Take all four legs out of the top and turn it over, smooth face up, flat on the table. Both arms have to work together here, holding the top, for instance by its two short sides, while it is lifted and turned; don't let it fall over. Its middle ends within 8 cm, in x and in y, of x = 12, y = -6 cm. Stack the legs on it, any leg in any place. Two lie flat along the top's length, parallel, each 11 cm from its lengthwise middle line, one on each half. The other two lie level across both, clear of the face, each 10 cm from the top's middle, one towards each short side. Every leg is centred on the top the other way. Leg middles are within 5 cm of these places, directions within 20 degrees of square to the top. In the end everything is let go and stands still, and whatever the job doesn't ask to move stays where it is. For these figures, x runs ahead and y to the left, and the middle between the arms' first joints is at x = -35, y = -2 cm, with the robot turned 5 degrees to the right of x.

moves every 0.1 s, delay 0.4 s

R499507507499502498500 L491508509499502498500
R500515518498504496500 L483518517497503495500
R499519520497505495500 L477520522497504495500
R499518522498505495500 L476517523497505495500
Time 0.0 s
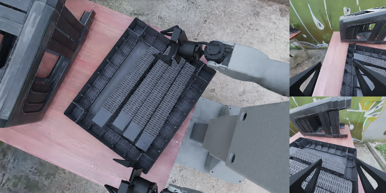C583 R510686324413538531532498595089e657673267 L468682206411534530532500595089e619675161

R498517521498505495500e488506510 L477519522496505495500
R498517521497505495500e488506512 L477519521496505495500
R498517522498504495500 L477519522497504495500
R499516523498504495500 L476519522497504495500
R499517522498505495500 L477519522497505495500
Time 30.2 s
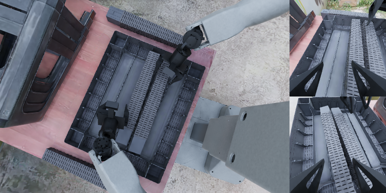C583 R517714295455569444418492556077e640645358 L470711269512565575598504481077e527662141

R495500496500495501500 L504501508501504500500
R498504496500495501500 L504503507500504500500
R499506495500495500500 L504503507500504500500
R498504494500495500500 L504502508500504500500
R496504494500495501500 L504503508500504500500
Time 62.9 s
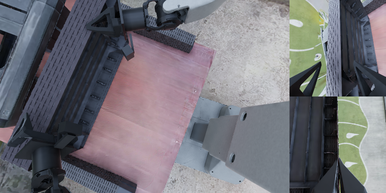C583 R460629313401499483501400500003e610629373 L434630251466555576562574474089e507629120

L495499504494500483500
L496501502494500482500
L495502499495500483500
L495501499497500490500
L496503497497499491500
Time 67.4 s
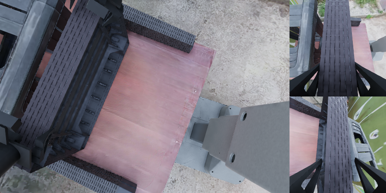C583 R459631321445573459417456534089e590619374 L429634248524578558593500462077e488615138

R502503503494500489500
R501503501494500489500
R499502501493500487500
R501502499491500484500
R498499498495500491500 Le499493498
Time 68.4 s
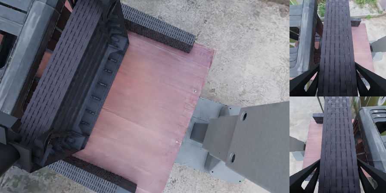C583 R460635323477579443408501538089e576618371 L429634248524578558593500462077e488612137

hold
hold
hold
R500500500500500500471
R500501499500500500471
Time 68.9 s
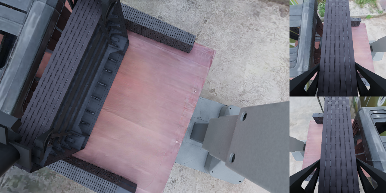C583 R460635323477579443408501538089e576617371 L429634248524578558593500462077e488612137

R500501500500500500484
R500500500500500500484
R500500500500500500484
R509495496501500504490 L510496496501500504490
R518491492503500507490 L519491492503500508490
R529491486504500511490 L529489489505501511490
R533493486505500513490 L532491487506501513490
R532496487505500513490 L531493488506500513490
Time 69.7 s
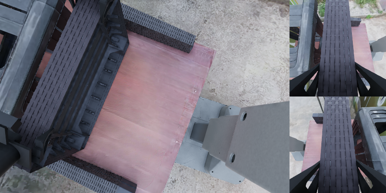C583 R460635323477579443407500538078e578617371 L430634247523578558593500462077e489612135

R531500488505500513490 L531497489506500513490
R530504489505500514490 L530501488507501514490
R529505489505500514490 L528503488507501514490
R529508489505500513490 L529506489507500513490
R527511490505500513490 L529509489507500514490e532500468
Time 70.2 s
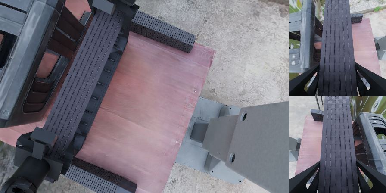C583 R476635316462578450409480537078e597617377 L446635240508578562591521463077e500613117

R517507494503499509490 L517505494504501509490e520501481
R517507495503499509490e527493502 L517506494504500509490
R521512491504499512490 L521512493506500512490
R525518488505500515490e538482502 L526517491507501515490
R520513490503500510490 L518510494504502509490
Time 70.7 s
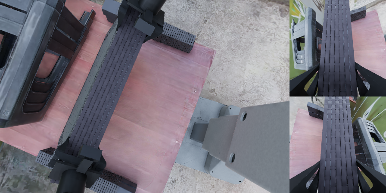C583 R490640310447572456416460535078e616613380 L459640235494572569584541465077e514612102

R520513493503500509490e525483502 L517511494504501509490
R522517491504500510490 L521515494505501510490
R526521489504500512490 L526520491505501512490
R527522488504500511490 L526520490504501510490
R518514494503499506490 L516513493503500506490
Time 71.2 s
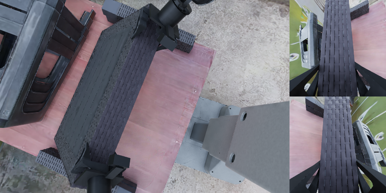C583 R498647307436566460423445532078e629607381 L468647232483566573577556469077e524608092

R517516494502499505490 L516515493503500506490
R520520492503499507490 L520519492503500508490
R524523489504500510490 L525523491505500510490
R517515491502500506490 L517515493503500506490
R516517492502499505490 L517517493502500505490
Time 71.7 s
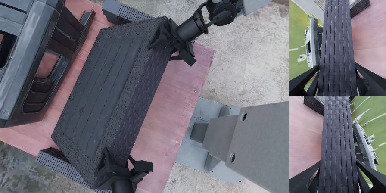C583 R508656303427558464432432528078e637601381 L478656228474558577568568472077e532604086

R519523492502499506490 L518521492503500507490
R521526491503500510490 L522527491504500509490
R515518493502500506490 L515518494502501506490
R514520493502500505490 L515519494502501505490
R518526491503499506490 L516524493503500507490
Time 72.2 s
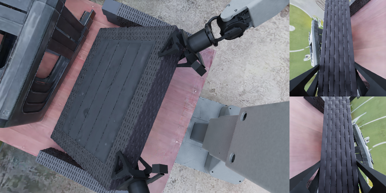C583 R517665300420550467441423524078e641601380 L486665224467550580559577476077e537603083

R520528489504499510490 L521529492504500509490
R514520492502499506490 L514520494502500506490
R513522494502500505490 L512521495502500505490
R516529492503499506490 L513526495503500507490e511519502
R517531490503499510490 L517532494504501510490e514524503
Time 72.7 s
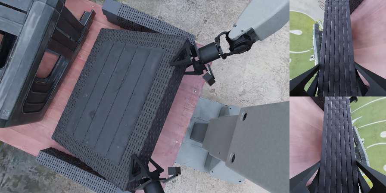C583 R527679296413540470454414519078e645606377 L497679220460539583546587481077e542606082

R512521492502499507490 L515526495503500506490e512519503
R511522494503500506490e511521487 L514528495503500506490
R513529494503500507490e512525484 L512529496503500507490
R517537491503500509490 L513533494504500509490
R511524493502500506490 L510524496502500506490
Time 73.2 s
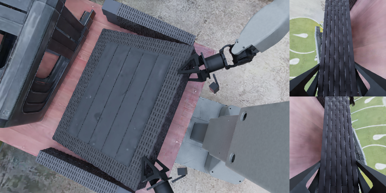C583 R534691293409530471465408515078e649616372 L503691217456530585535592485077e546613083

R508524496503500505490 L508524497502499506490
R509529495503499507490 L508529497503499507490
R510534494503500509490 L509534497504500509490
R508524495502500506490 L507525497503500506490
R505520497502500504490 L504520498502500504490
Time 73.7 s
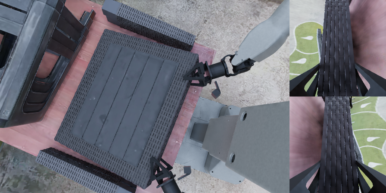C583 R538702291406521472475404511078e652627365 L508703215454521586525596490077e550624086

R504518497502500504490 L503518499502499504490
R503518497502500505490e507517483 L502518499502499505490e513518508
R503515497501500504490e508515484 L502515499501499504490e513516507
R506514497501500502490 L503513498501499502490
R504511498 L502510499501500502490
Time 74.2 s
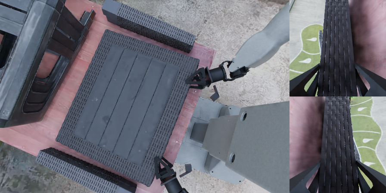C583 R541715289404511473487401506078e654636359 L511715214452511587513599494077e553633090

R503509498501500501490 L501508500
R503509499 L500507500501500502490
R502509499501500502490e507508488 L500507499e510509504
R502509500e508509487 L501508499501500502490e512509504
R505507497 L502506499
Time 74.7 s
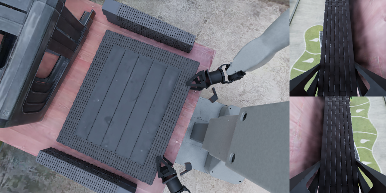C583 R543721289404507473491400504078e655642354 L513721214451508587509600496077e557639093

R504504498 L502503499
R502502499
R502502499
R502502499
R502502499
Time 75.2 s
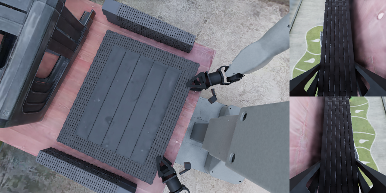C583 R543724288404505473494400503078e657645350 L513724213451505587506600497077e560642095

R502502499
R502502499
hold
R503501498503497499514 L504499500497503501514
R506500496506494498514 L507499499494506503514
R508499494505486499511 L511498499495513503511
R508495494502481500500 L513497498498519501500
R507496496501480501500 L508497498500521501500
R505495498501481502500e492491512 L505496498500520502500e490494499
R507495499500480503500e493493509 L507496497501520502500e492496499
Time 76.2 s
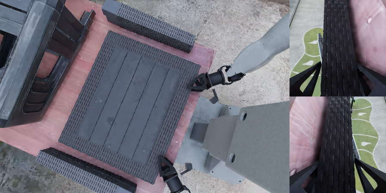C583 R547726286407511465489401497089e657643352 L518726213458511590506599491090e559640094

R510496498500480502500 L509496495501520502500
R508496500500481503500 L509496494501520501500
R505496503500481503500 L507496494501520501500
R513493500504486498500 L512495491494514502500
R519488497508492495500 L518492488489509503500
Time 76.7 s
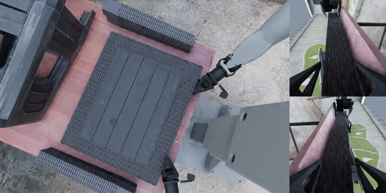C583 R554725280427511433490401494090e653637358 L524726212494511599502599489090e554636092

R513472499500502495500 L514476489495499496500
R506464500490509495500 L506468492500491490500
R502463501487513494500 L503466496502487487500
R501462501487513495500 L504465497503488487500e509476485
R498461503487513495500 L502466498503488487500e509477486
